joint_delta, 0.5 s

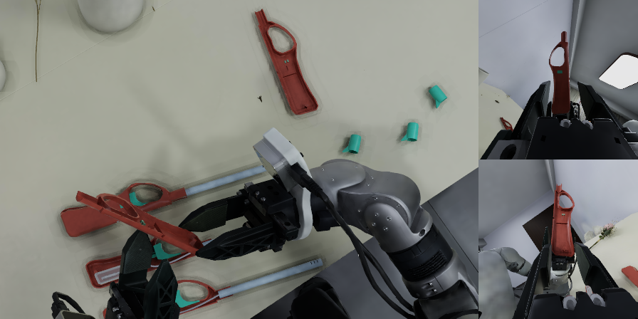R joints -19 -18 -6 -17 63 46 54, 236 -17 195, 19 89 41, 84 6 -54, 31. L joints -16 33 -39 -20 -83 -27 -35, 245 26 221, 49 -53 69, -84 -6 54, 43. Camera 157 -11 827, 19 -12 -97, -54 -84 0

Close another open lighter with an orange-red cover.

R500500500500500500500489 L475474486506505510541501
